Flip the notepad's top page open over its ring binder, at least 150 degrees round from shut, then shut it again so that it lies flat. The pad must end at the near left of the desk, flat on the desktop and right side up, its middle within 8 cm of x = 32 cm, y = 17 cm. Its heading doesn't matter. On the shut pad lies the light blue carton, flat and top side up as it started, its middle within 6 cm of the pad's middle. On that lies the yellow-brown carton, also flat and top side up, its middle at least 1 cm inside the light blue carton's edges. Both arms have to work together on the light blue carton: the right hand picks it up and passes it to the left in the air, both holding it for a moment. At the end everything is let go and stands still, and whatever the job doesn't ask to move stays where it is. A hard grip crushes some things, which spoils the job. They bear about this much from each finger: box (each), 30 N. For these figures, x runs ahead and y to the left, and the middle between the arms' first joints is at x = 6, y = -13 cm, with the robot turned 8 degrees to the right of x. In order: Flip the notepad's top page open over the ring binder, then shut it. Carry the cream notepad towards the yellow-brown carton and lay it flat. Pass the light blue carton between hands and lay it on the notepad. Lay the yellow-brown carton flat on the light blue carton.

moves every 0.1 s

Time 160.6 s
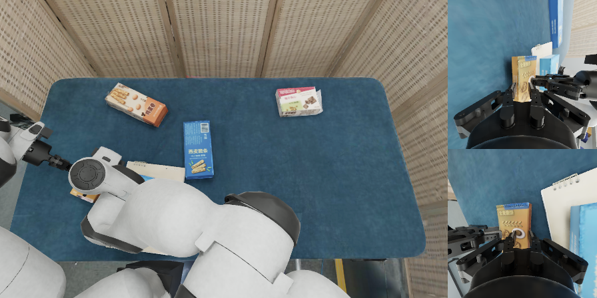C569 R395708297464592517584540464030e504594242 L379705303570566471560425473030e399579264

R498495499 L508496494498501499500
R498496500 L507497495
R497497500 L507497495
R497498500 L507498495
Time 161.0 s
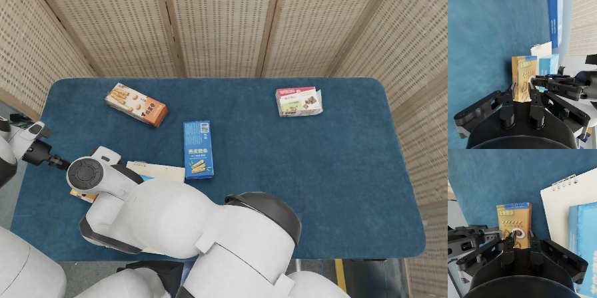C569 R395707297465592516585539464030e504593242 L380704303570566471560425473030e399579264

R497498500 L507499495
R497498500 L507499495
R497498500 L507499495
R497498500 L507499495
R497498500 L507499495
R497498500 L507499495
R497498500 L507499495
R497498500 L507499495
R497490500 L507491495
R497481500 L507482495
R498470500 L508470495
R500461499 L509461494497500498500
R508461497499497502500 L517461491497497498500
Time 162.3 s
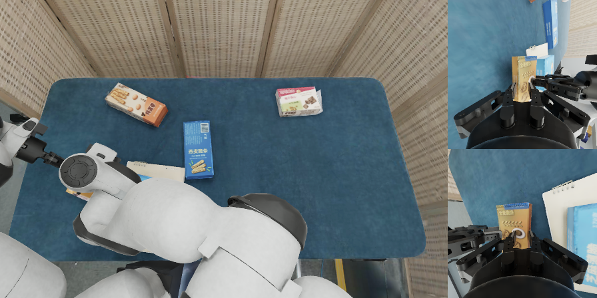C569 R395700297465592517585539464030e506589241 L379697304570566472560425473030e401575262

R516464496499494503500 L524465488497495499500
R530475494499490503500 L537476484497491499500
R541485492499486502500 L548485481497487498500
R548493490500484502500 L555493479498485498500
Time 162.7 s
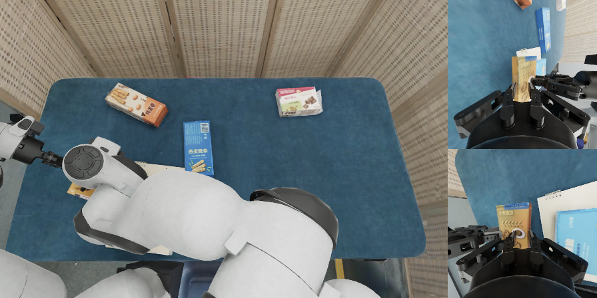C569 R403692296464593513588538470030e514581242 L387689301573565477561424479030e405568256

R550497488500483503500 L557498477498484499500
R536498490501487504500 L545499481499488500500
R534497488501488505500 L543498480499489501500
R534496485501488505500 L544498480499488501500
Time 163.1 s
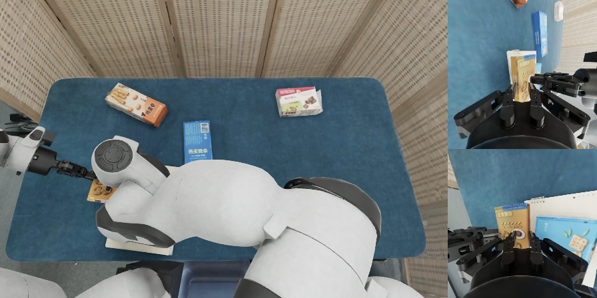C569 R416693295464593507591537481030e524575245 L399689296576564486562423487030e410562250

R526496487501490505500 L536498484499490501500
R529496485501490505500 L540498483499491501500
R531495483502490505500 L542498481499491501500
R523495485502492505500 L534499485500493502500
